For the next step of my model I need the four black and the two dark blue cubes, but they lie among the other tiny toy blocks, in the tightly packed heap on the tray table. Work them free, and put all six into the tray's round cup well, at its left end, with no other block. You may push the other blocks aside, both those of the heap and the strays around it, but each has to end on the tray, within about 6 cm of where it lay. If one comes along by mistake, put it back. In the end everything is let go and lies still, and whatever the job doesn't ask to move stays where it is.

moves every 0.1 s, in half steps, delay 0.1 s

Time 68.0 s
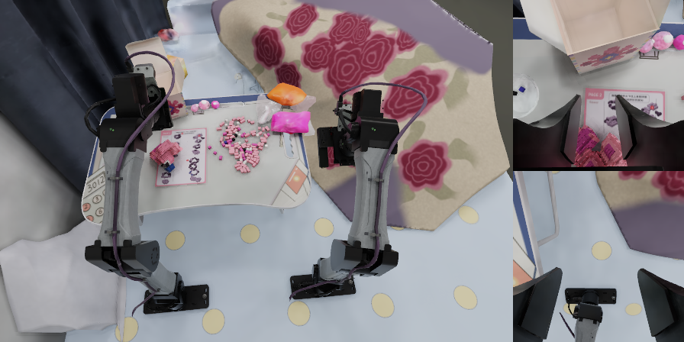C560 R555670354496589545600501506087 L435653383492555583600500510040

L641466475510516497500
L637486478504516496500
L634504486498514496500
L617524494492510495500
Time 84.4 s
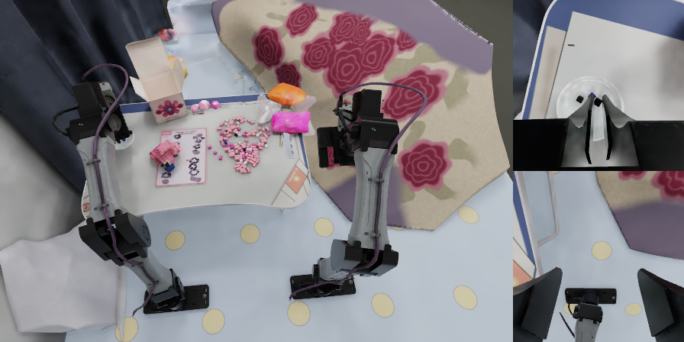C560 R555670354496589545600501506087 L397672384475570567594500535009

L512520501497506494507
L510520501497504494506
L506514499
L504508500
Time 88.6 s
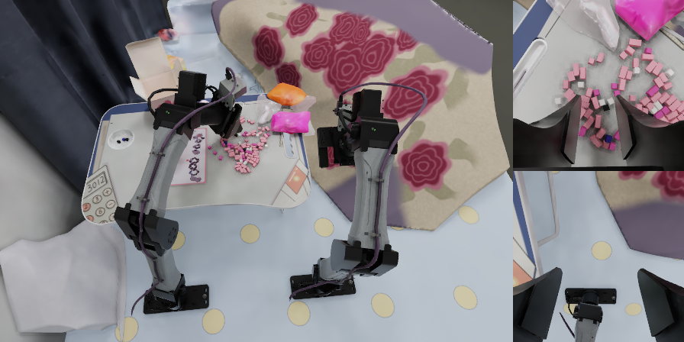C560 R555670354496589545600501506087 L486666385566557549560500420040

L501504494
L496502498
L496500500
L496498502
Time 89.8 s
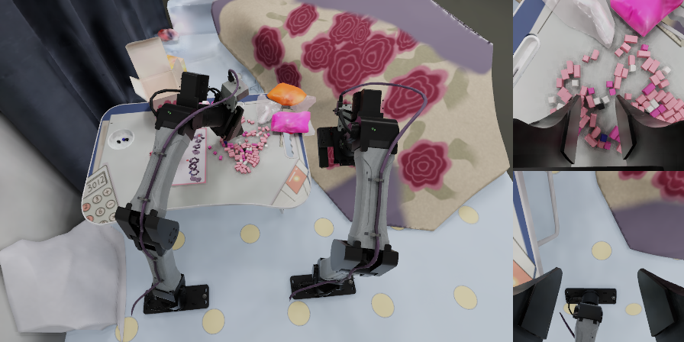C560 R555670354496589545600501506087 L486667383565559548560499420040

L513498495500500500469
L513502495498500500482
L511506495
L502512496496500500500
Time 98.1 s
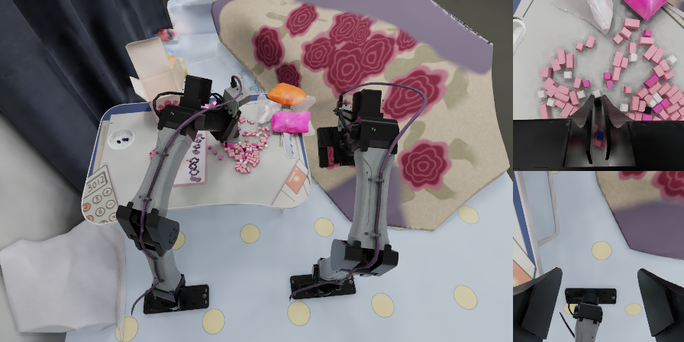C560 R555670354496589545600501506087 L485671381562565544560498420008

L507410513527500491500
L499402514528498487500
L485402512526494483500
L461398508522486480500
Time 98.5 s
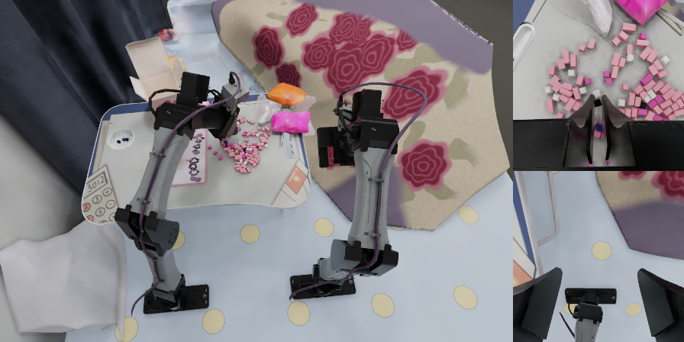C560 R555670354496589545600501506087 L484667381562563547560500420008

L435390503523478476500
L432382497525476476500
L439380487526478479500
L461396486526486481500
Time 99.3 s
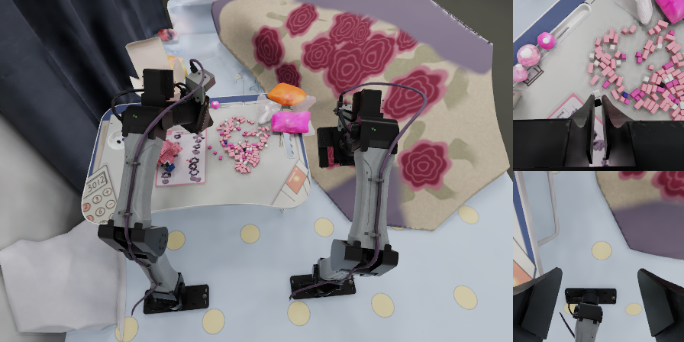C560 R555670354496589545600501506087 L467657381554558561576497435008

L508440501521502490500
L508440501521502492500
L506434503523502492500
L506434503523504492500
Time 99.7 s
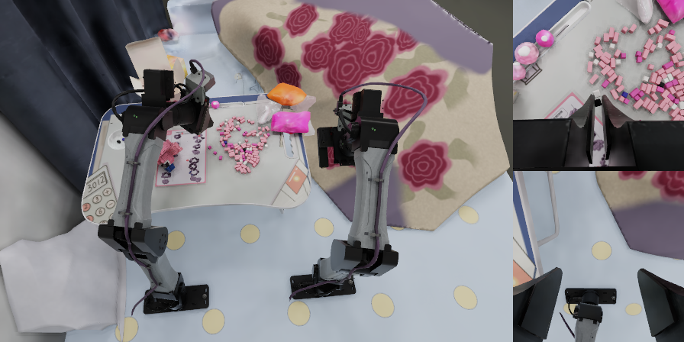C560 R555670354496589545600501506087 L467657381554558561577495436008

L506438505523504492500
L506452505519502494500
L504474504510502497500
L503492506
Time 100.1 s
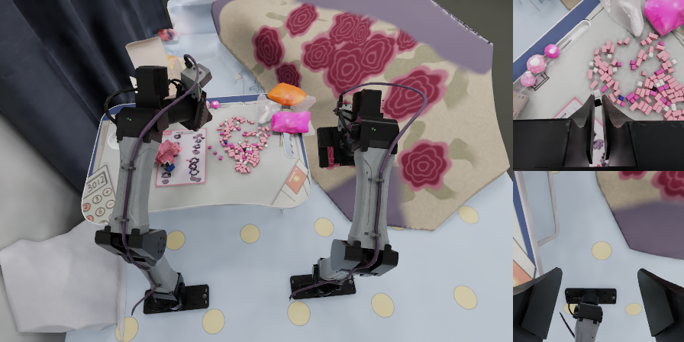C560 R555670354496589545600501506087 L468650381557550565576499435008

L501506506
L501514508
L501518508
L499518508
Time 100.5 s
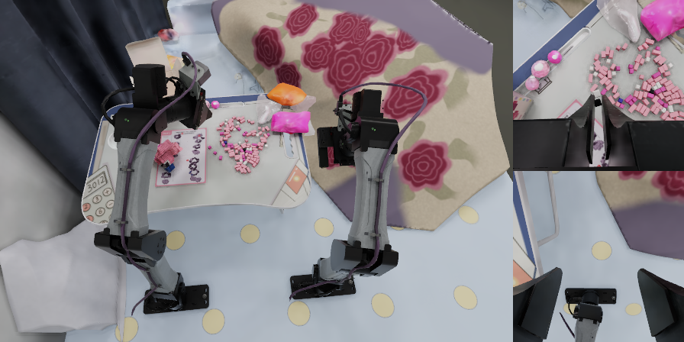C560 R555670354496589545600501506087 L468647381557548566575500434008

L499516506
L499516506
L499516506
L500514504
L500508502
L500506500
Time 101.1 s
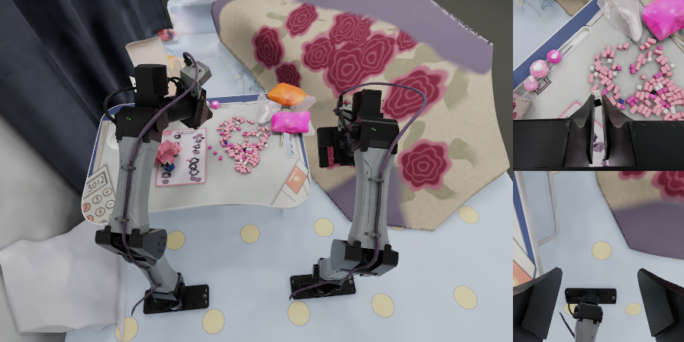C560 R555670354496589545600501506087 L468649382557549565575499434008

L500504500
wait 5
L512504497498502500500
L526508497498506500500
L551520495496514502500
L573532496494520503500
L565528497496516504500
L559540498493516505500
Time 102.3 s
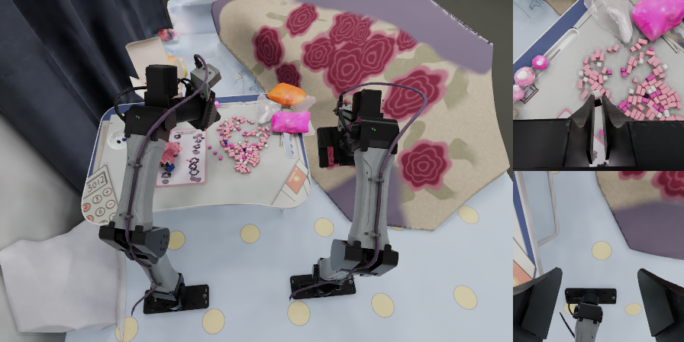C560 R555670354496589545600501506087 L475652381561551560571497430008

L550546499495514510500
L544548501495512510500
L538562502495510513500
L525562507496508516500
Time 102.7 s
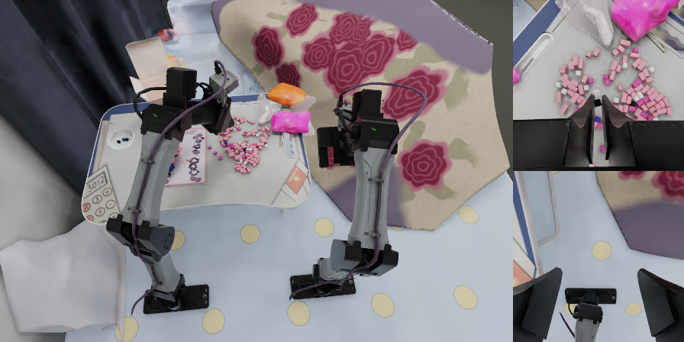C560 R555670354496589545600501506087 L483658380564555553566496425008

L517550508498506516500
L513540511501504514500
L507538509501502512500
L503530506501502510500
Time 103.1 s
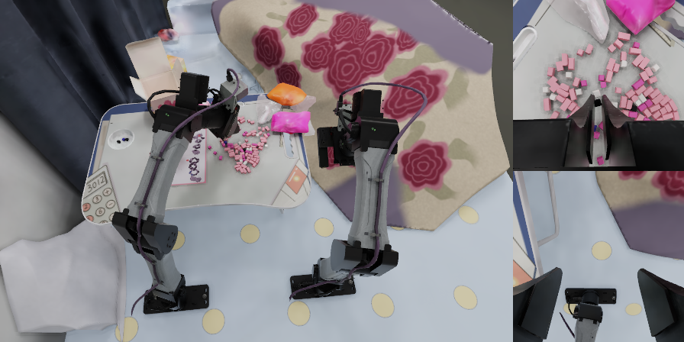C560 R555670354496589545600501506087 L486665380562561549564497423008

L504530504499502508500
L504522502501502506500
L504522502499502506500
L504524500499502506500
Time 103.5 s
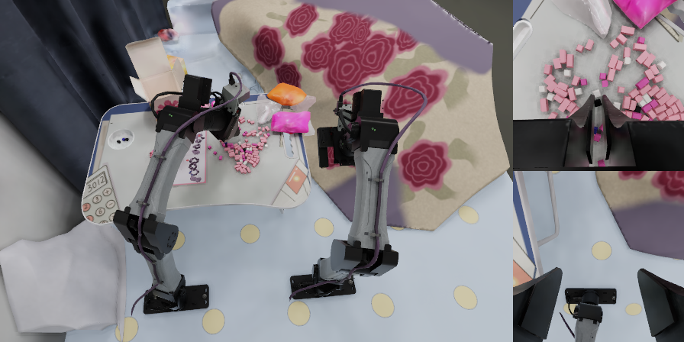C560 R555670354496589545600501506087 L486668380561563548564497423008

L504520500
L504522500499502506500
L504514500
L506504501
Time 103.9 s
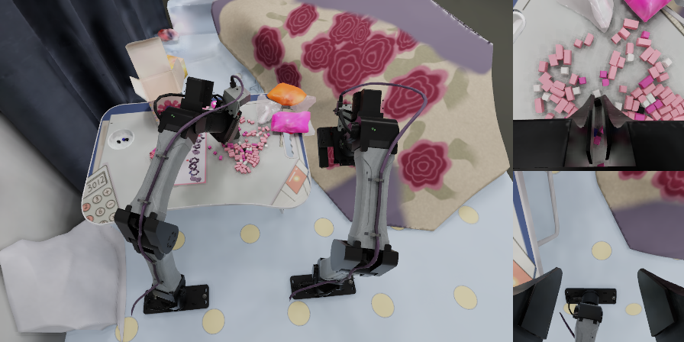C560 R555670354496589545600501506087 L486671380560565547564496423008

L506504501
L506504501
L504504500502502502508
L502504502502502500508
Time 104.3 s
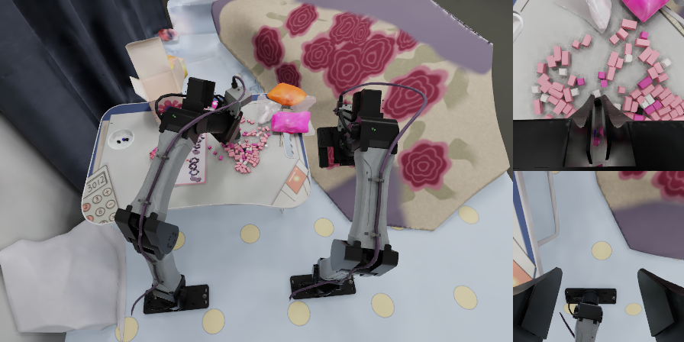C560 R555670354496589545600501506087 L486671380559565547564497423009

L500504502502500500506
hold
hold
L497500494
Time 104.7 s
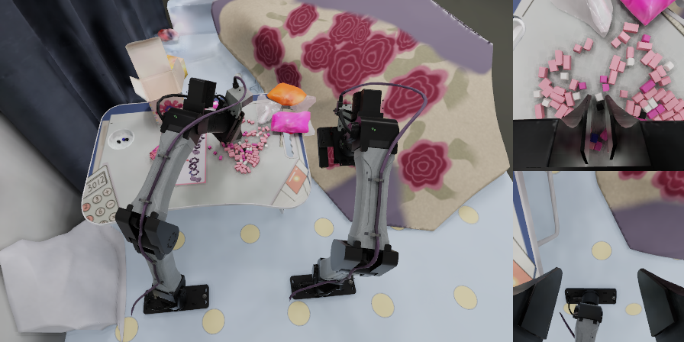C560 R555670354496589545600501506087 L487671381560564548563499423015

L493500489496500502500
L489500487
L491500487
L491500487
L491500487
L491500487
L491500487
L491500487
L493500487
L495502487
L497500488
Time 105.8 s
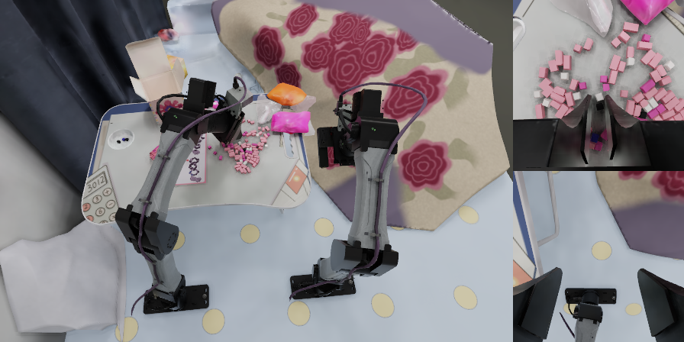C560 R555670354496589545600501506087 L487671381560565548563499422015

L499500492
L500500496
hold
hold
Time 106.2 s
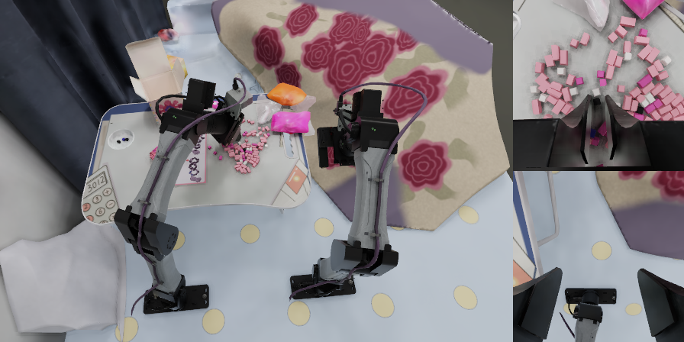C560 R555670354496589545600501506087 L486671379559566547563498422015

hold
L500500500498500502500
L498500498
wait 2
L500498504502500500492
L499498506502500500492
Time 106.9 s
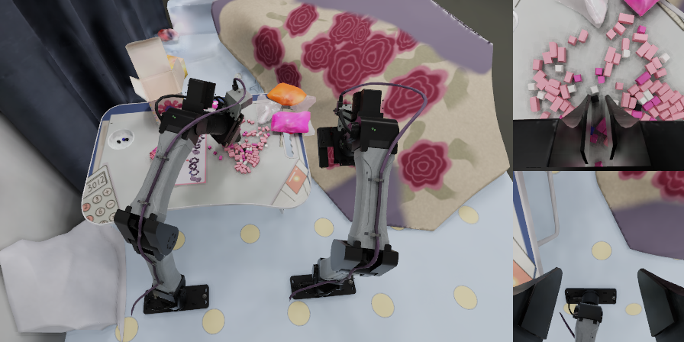C560 R555670354496589545600501506087 L486671378559567546563498422014

L500498504
L500500504
L500500504
L502500504
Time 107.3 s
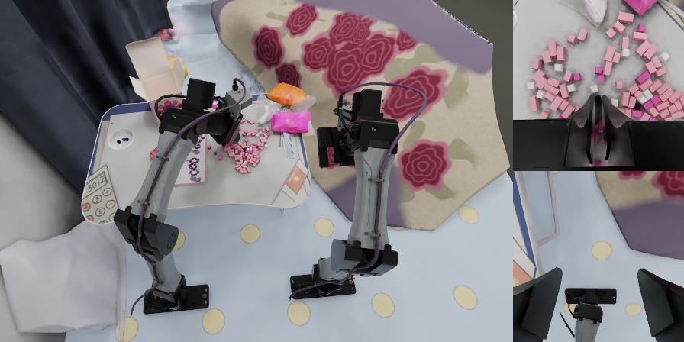C560 R555670354496589545600501506087 L486672378559567545563498422008

L501488506504500498500
L501476508508500499500
L503460512512500497500
L504448517519500496500
L506444521521500494500
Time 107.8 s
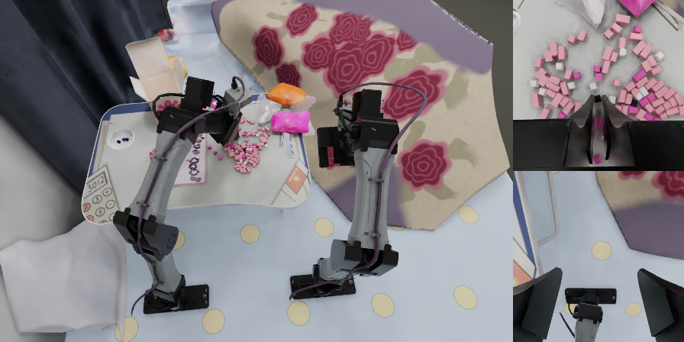C560 R555670354496589545600501506087 L486668378559566547563499422008

L506446521521500494500
L492444519519496492500
L480444518517492490500
L452444515514484485500
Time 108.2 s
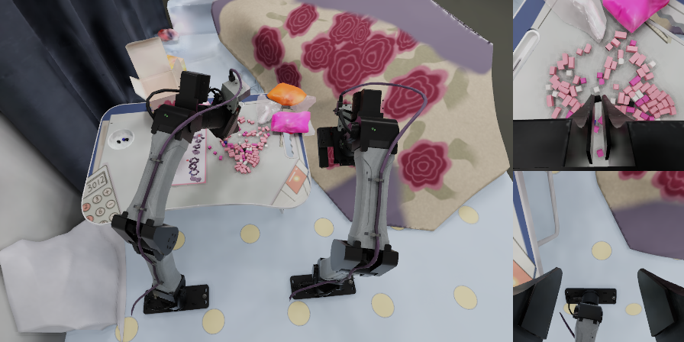C560 R555670354496589545600501506087 L486661379561561551563503422008

L428432512512476481500
L425426504512474479500
L434422495514474479500
L455430489514480483500
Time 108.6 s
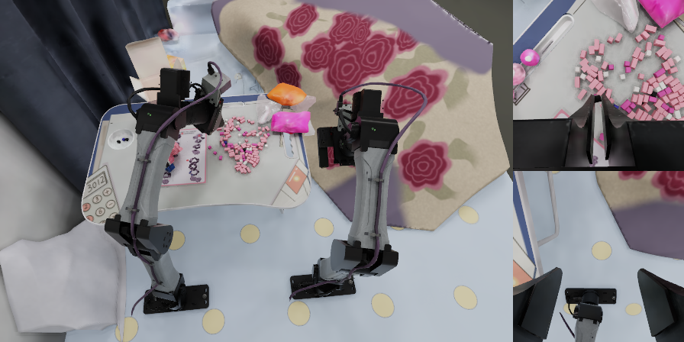C560 R555670354496589545600501506087 L474658382555558559573501431008

L467444490512484485500
L482460496509490489500
L492470501509494491500
L500474500509498491500
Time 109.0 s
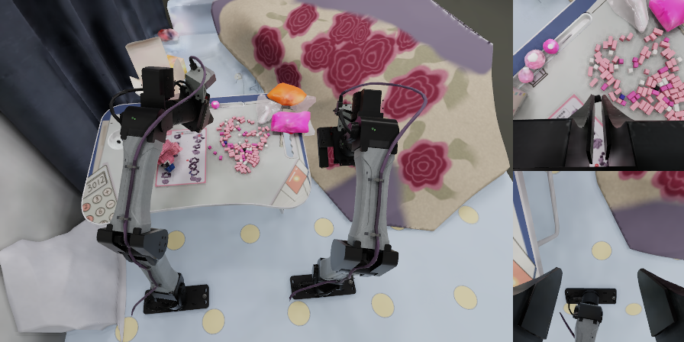C560 R555670354496589545600501506087 L468653381553555565577500437008

L500474500509498493500
L500474500509498493500
L500474500509498493500
L502474500509498493500
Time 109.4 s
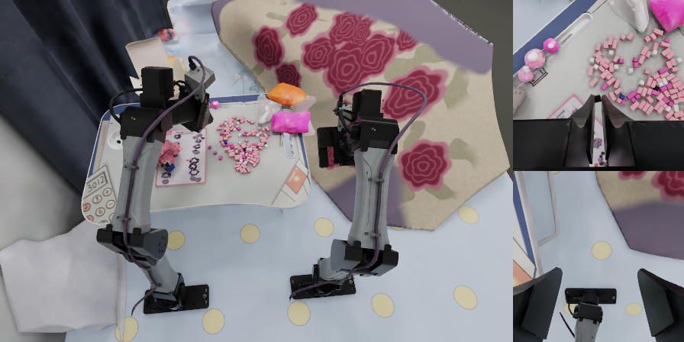C560 R555670354496589545600501506087 L468652380553555565578499437008

L502476504511500495500
L503482506508500497500
L501494508
L501500506
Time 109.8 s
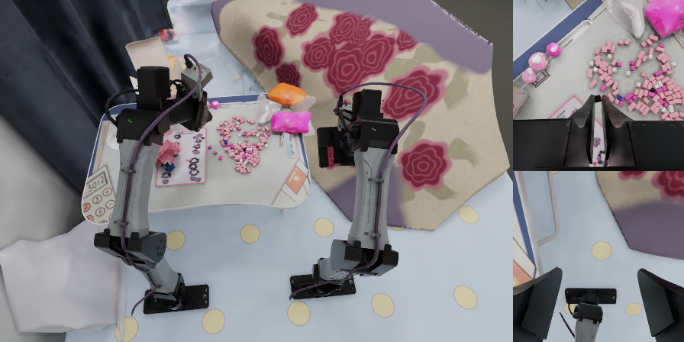C560 R555670354496589545600501506087 L468649380554551567578499438008

L502502504
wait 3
L486500501500496500500
L472496501500490498500
L444490500500478498500
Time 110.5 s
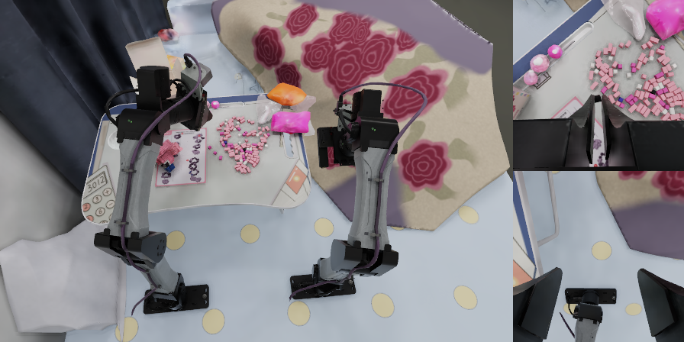C560 R555670354496589545600501506087 L468649381553551568579499438008

L422484496500470498500
L394480493502456498500
L374482493502446500500
L364492494500440502500
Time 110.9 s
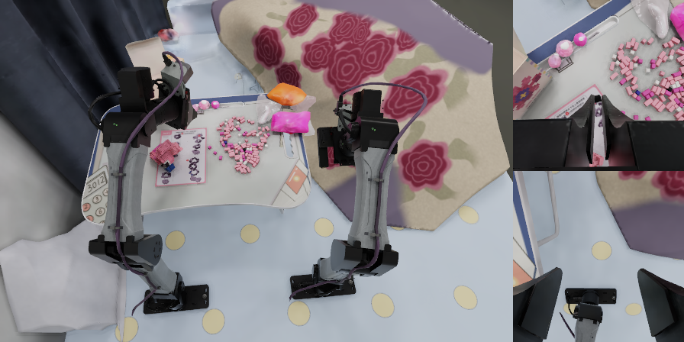C560 R555670354496589545600501506087 L455647381543550575587498451008

L362498497498438504500
L361510499496438504500
L359518499494436503500
L360528497492436503500
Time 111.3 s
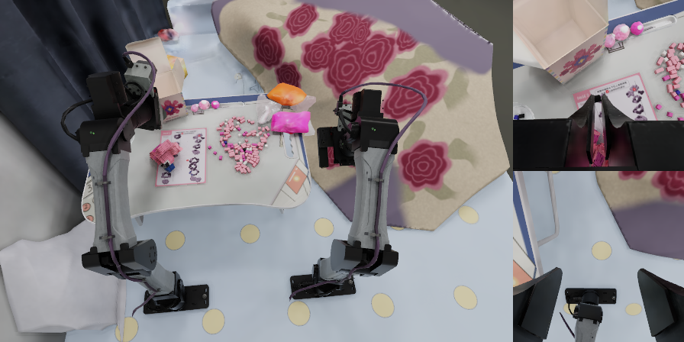C560 R555670354496589545600501506087 L431648380516551584599497483008

L360532497492436503500
L362548497488438503500
L362562497482438502500
L379584501476446499500
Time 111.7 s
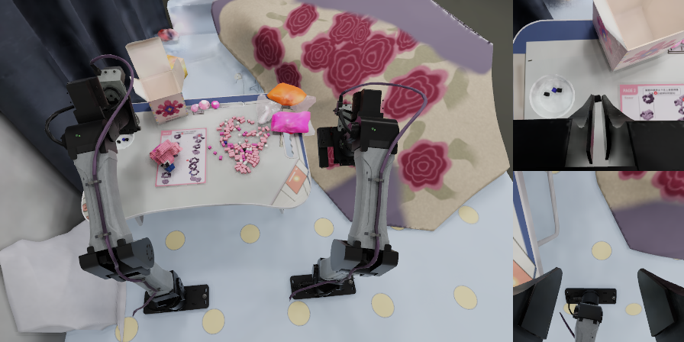C560 R555670354496589545600501506087 L411653379491555583599497513008

L394604509472454497500
L424618512468466495500
L444616512468476495500
L465592510476484497500
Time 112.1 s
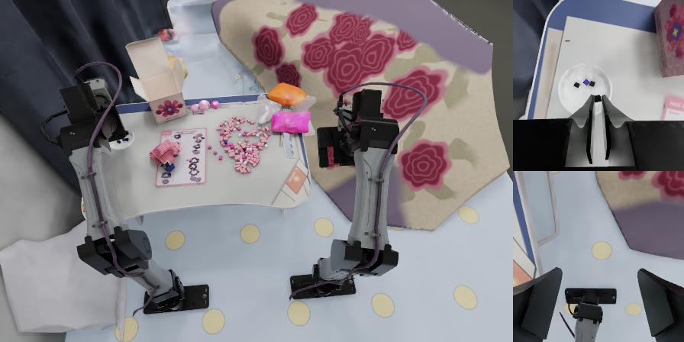C560 R555670354496589545600501506087 L400664379479564574596497529008

L475572507480488498500
L479550506486490501500
L481536506490492501500
L483532504490494503500
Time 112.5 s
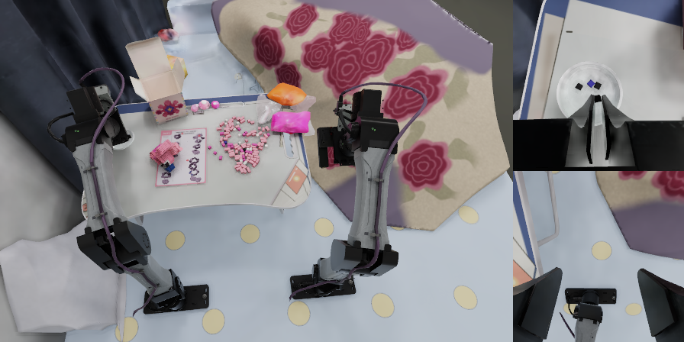C560 R555670354496589545600501506087 L398671380479569569595497532008

L483532504490494503500
L484532502490494503509
L484532502490494503509
L488530503490496501506
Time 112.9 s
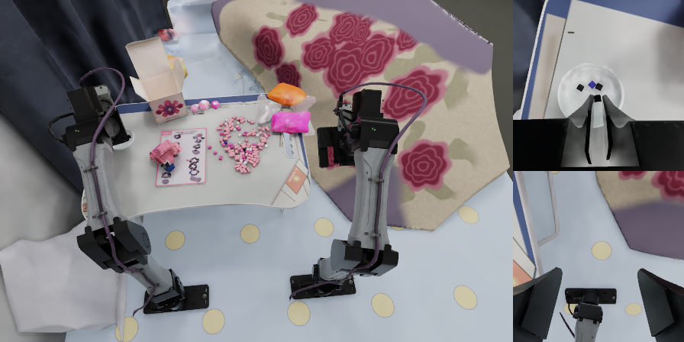C560 R555670354496589545600501506087 L398672380478569568594498533013

L492520501494496501500
L494508499
hold
hold
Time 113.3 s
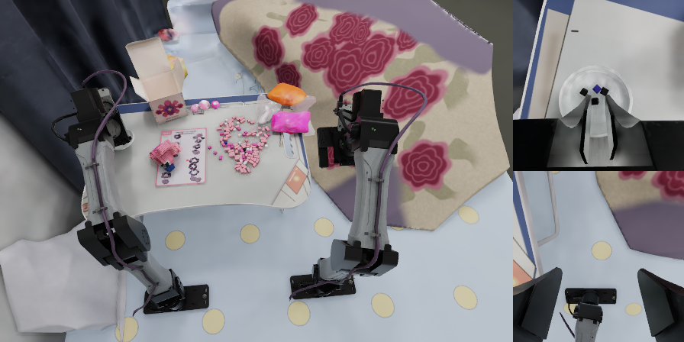C560 R555670354496589545600501506087 L396675381476572565594500535016

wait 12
L502484498504502500500
L504468496508502503500
L513438495515502506500
L523406492523504509500
L555372492533510512524
L586348487539516512524
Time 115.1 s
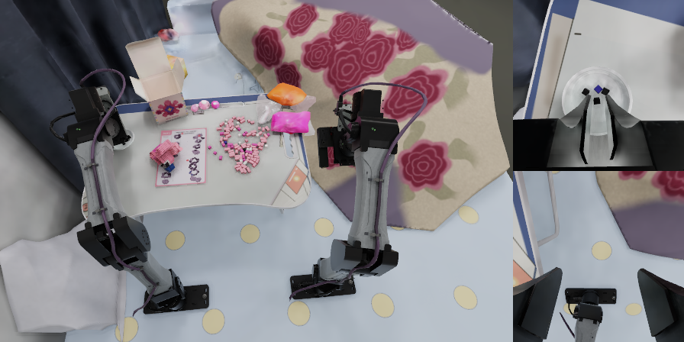C560 R555670354496589545600501506087 L396672381475569567594500535021

L624356485537524512515
L640376487533528510500
L644412485523528507500
L644434489518528504500
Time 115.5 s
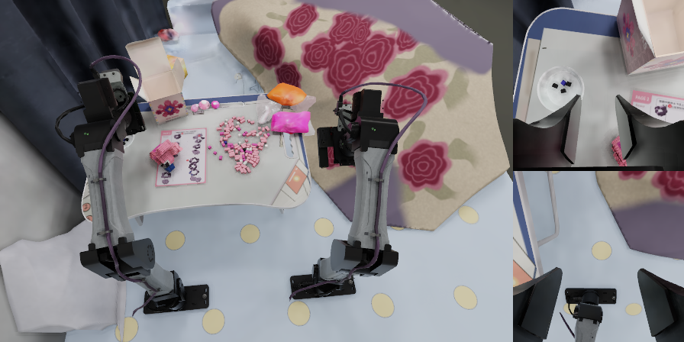C560 R555670354496589545600501506087 L415654380482556581598500521040

L644452491514528501500
L646462489512530501500
L642472487508528501500
L642482487506528499500
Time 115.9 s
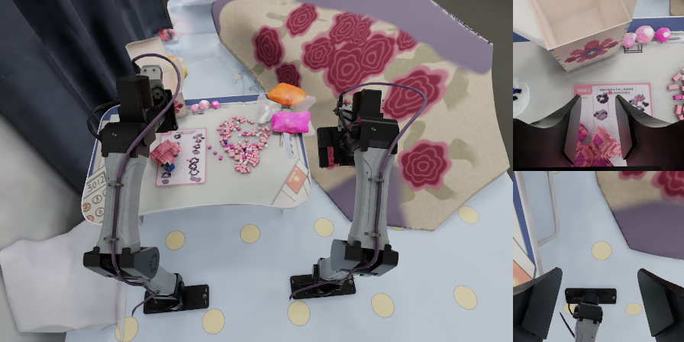C560 R555670354496589545600501506087 L440651381498553585600500502040

L638500489500528498500
L635518494496526500500
L618540503490522501500
L604558509486518502500
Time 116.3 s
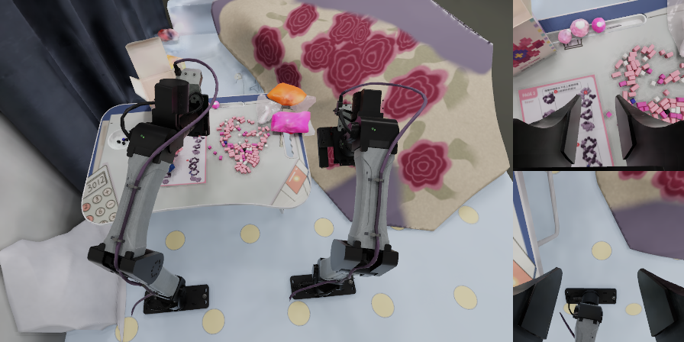C560 R555670354496589545600501506087 L464652378513554583599500484040

L575564512484512502500
L555564510484508502500
L537556508486504502500
L530552505485504504500
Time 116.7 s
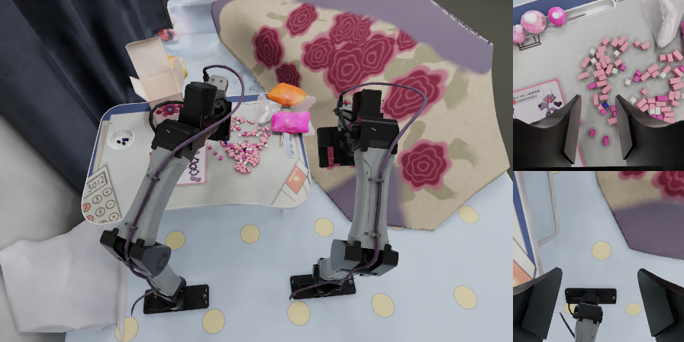C560 R555670354496589545600501506087 L475660379519561577597499477040

L524540503490504503500
L518530500492502503500
L514522498494502501500
L514520498
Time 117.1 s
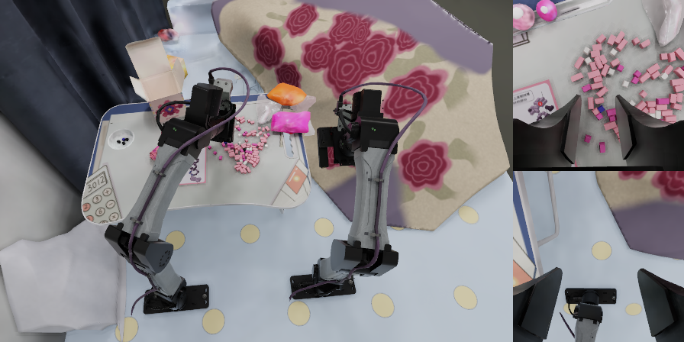C560 R555670354496589545600501506087 L476664380519563575597499477040

L512520497
L512520497
L510518499
L508512501
L504508500
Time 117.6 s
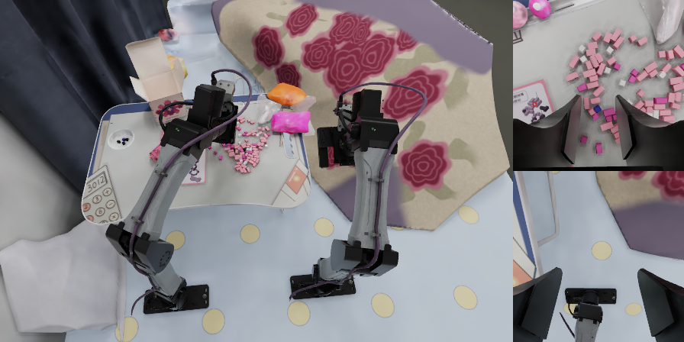C560 R555670354496589545600501506087 L478666379519564574597499476040

hold
hold
hold
hold
L496500498500500502469
